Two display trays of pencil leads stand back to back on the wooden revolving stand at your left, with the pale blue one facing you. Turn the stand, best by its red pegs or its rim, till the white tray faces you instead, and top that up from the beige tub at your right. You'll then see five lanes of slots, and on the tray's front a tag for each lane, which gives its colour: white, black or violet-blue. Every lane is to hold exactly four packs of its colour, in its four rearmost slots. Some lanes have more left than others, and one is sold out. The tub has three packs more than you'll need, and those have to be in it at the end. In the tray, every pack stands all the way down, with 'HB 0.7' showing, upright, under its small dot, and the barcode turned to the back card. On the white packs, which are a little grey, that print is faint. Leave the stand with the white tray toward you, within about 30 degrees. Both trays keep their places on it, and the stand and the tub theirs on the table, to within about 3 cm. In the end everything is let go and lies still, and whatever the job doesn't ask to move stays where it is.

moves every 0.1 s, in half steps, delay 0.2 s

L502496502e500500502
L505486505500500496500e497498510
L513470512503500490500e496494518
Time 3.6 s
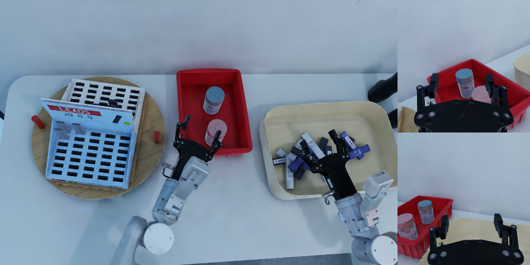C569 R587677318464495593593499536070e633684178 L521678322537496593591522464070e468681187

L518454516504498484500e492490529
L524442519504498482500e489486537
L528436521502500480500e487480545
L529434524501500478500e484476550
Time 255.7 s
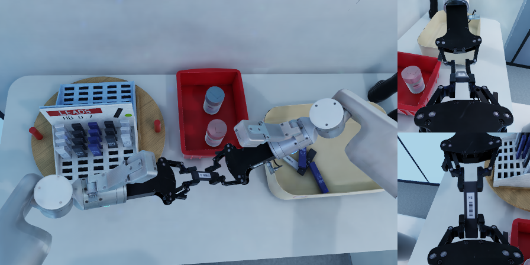C569 R524677293420552469470511595029e620618251 L515668290594524523524496403019e432629202

hold
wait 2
R527482509 L478482497500498500490
R554466521 L459464493498496502490
R569464532501508494500 L451470502493482505490
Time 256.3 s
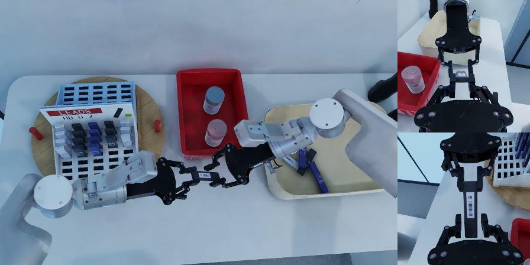C569 R527676293421552468470512595030e623616250 L513666289594524523525495403019e431628199

R569470532501512490500 L456484511491472509490
R546482518501508494500 L473494505493480507490
R548494518501514490500 L475496505493480507490
R560506519498522482500 L473500511489472509490
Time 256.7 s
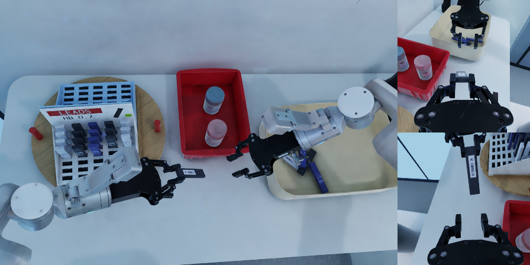C569 R537671298421555473476512596030e628613249 L506664290589530534538491408019e428625193

R546500516500514486500 L479498506493482505490
R545500513502514486500 L479496504493482507490
R554506517500520482500 L471500511489472511490
R568504522498524480500 L467498510487466510490
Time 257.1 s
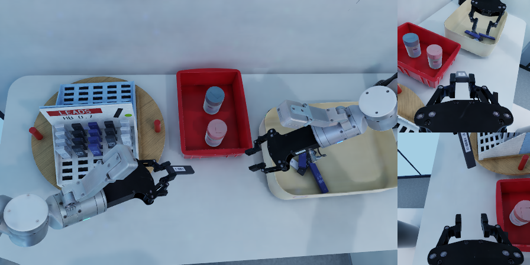C569 R546673301425563482489515598030e635608246 L501665292581538545553487416019e427622187

R566504522498524480500 L467498510487468510490
R562504520500522480500 L467500508489468511490
R562504520500522480500 L467498510489468511490
R558504519500522482500 L469500508487468510490
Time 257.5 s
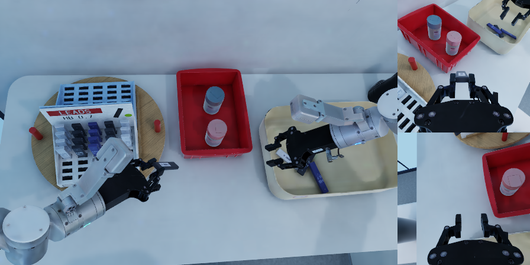C569 R561675306434575495511517598030e642603243 L493666295562551560575484436019e426620182

R556506519500520482500e524494485 L468498512487468510490
R552510516498520482500e520500488 L469498510489470511490
R544514515498520484500 L469498510488470513490
R539526511498520484500 L471498511486468512490
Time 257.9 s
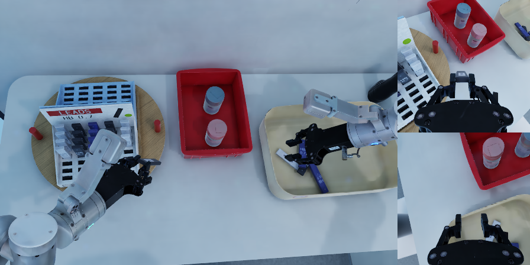C569 R573678310444583503528515595030e646601240 L485668297542562566589485457019e426619182

R535530510500518484500 L474496513489470511490
R528532505500516486500 L474496513489470511490
R522534505499516488500 L473500511487468510490
R516538502497514488500 L474498513487470510490
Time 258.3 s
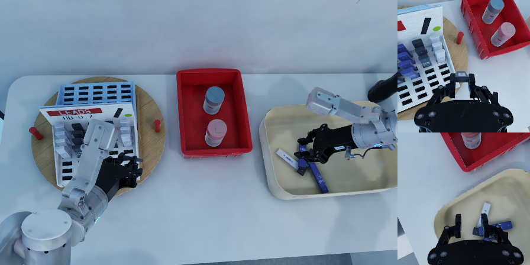C569 R579684312455589510542511590030e647602240 L478669299520572567598490482019e426619186

R512540499497514490500 L474498515489470511490
R508538499497512490500 L478502519489476509490
R506536497497510490500 L481506522489480507490
R504534498499510492500 L485510522489484505490
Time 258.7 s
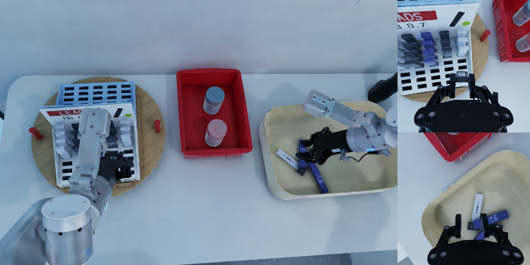C569 R583691313464592513551508585030e647604240 L472670301502579562600496503019e428620194

R504532498499508494500 L491512523490490503490
R504530498497508494500 L493514523492494501490
R504526500497508492500 L493514521492494501490
R500516500498504496500 L497508512494496501490
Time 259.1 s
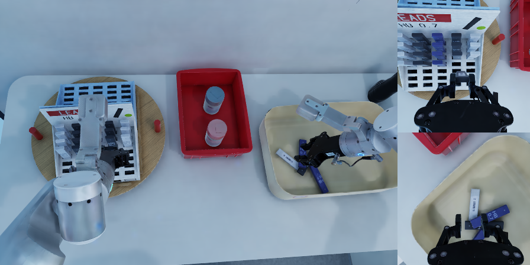C569 R585697313470594515557506582030e645606241 L470673306496583556599498510019e431621201

R498514500500504498500 L499506510
R502514502500506496500 L497508512496498502490
R500512498 L497508510
R498512498498502498500 L499506510496498500490
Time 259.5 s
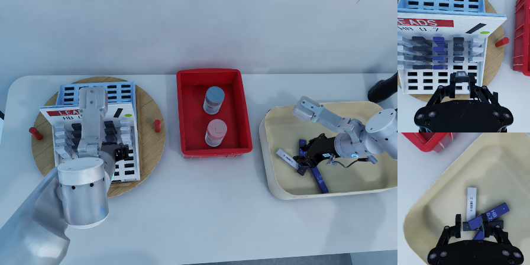C569 R585700314473595516560504580030e644607242 L469674307494584553599499512019e432621204

R502514500498504496500 L497506510496498500490
R502512498 L497506508
R498510498500502498500 L497504508498498502490
R500510500500504498500 L497506508496498502490
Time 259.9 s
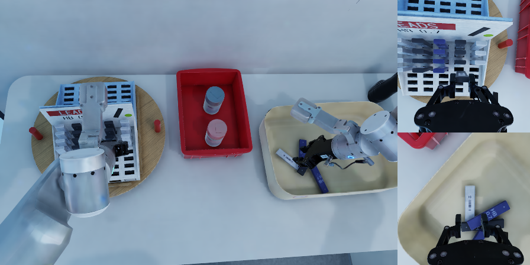C569 R586702313475596516562503579030e644608243 L469676309494586551599499513019e433621207

R498508498 L499504506
R498504498
hold
hold
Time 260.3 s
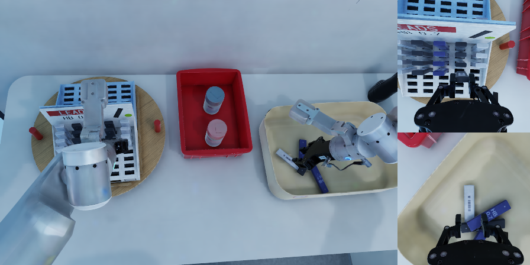C569 R586704314477596516563502578030e643609243 L468677310493586550599500514019e434621209

R496504502
R494510503
R494512501498500502500
R494512501 L498504500
R494514503 L496508502500502500490
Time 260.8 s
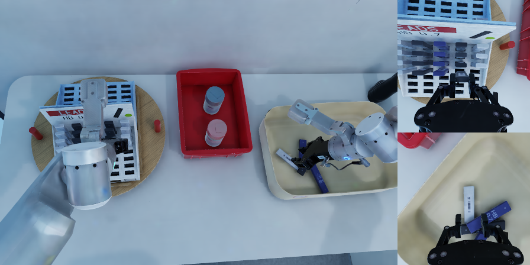C569 R585705314476596516563503577030e642610243 L468677310493586550599500514019e434621209

R494514501498500500500 L496510502500504500490
R494514501 L496512500
R494514503498502500500 L496514498
R494512501 L496512498
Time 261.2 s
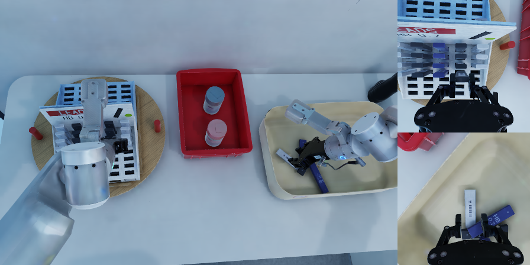C569 R584707315476596515563504577030e641611244 L468678311494586550599500512019e434622208

R496512502e487498507 L496512498
R496514502e487498507 L498512500
R500510504498500500500 L498510500
R498508504 L500512500
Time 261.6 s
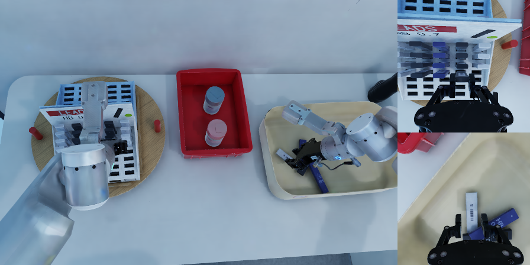C569 R584710315476596514564505577030e639612245 L468680310494586550599500512019e434622208

R498514502 L500514500
R498514498 L500514498
R500514498 L500514500
R500516500 L500516500
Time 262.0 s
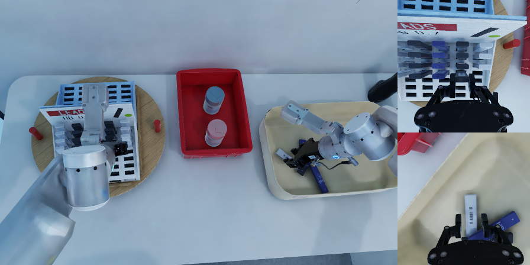C569 R583712315476596513564506576030e637613246 L468681310494586550599500512019e434623208

R500516500 L500516500
R500514498 L500514498
R500512500 L500514500
R500508500 L500516500
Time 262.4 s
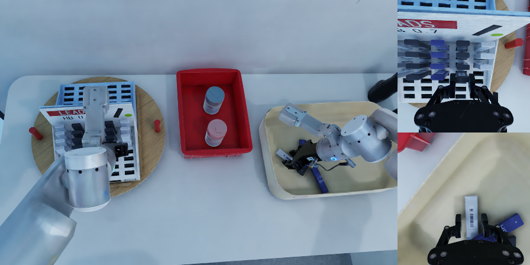C569 R583715315475596513564506576030e637614246 L468684311494586550599500512019e434624208

R500504500 L500516500
L500514498
L500514498
L500512498
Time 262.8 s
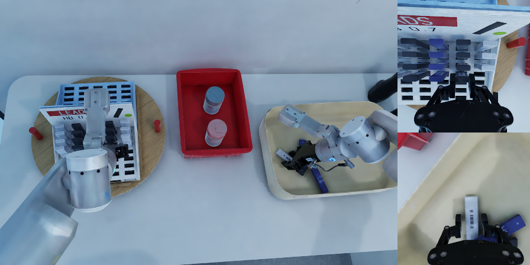C569 R583715315476596513564506576030e637615246 L468686311494586550599500512019e434624208

L500500500
L500500500500500500490
hold
hold
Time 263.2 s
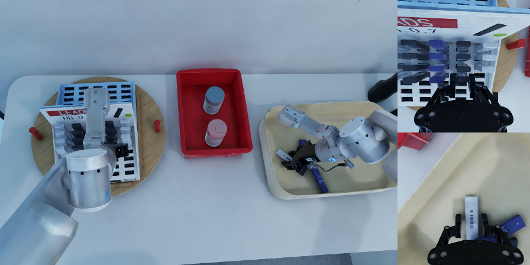C569 R583716315476596513564506576030e637615246 L467686311494586550599500512019e434624208

hold
hold
R500502500 L500502500500500500514
R500504500 L500502500500500500509
R500504500 L500500500500500500506
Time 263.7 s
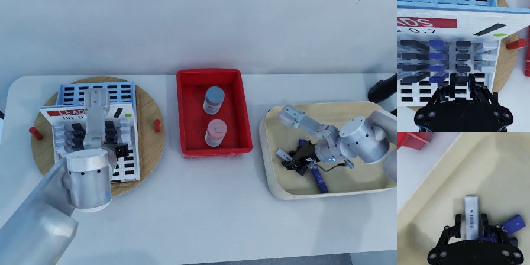C569 R583716315476596513564506576030e636615246 L468686311494586551599500512024e434624208

hold
R500500500500500500479
R500500500500500500479
R500500500500500500486
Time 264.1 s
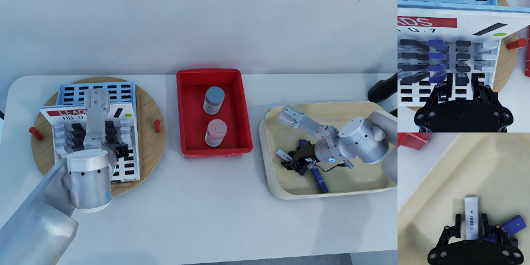C569 R583716315476596513564506576021e636615246 L468686311494586551599500512028e434624208

R500500500500500500492
R500500500500500500492
R500500500500500500492
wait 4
R487498510 L501478490
R473498523 L502456482502502500500
